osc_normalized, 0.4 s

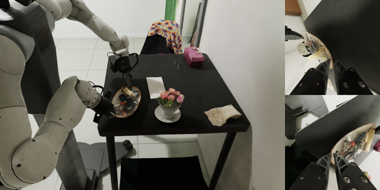R 285 -25 52, 45 28 -85, 42 77 48, 9. L 358 200 53, 22 -69 -69, 19 73 -66, 7. Camera 372 -695 721, 4 77 -63, 100 -5 1

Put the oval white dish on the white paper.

[0.032, 0.024, 0.002, 0.000, 0.000, 0.000, 1.00, 0.024, 0.028, 0.006, 0.000, 0.000, 0.000, 1.00]
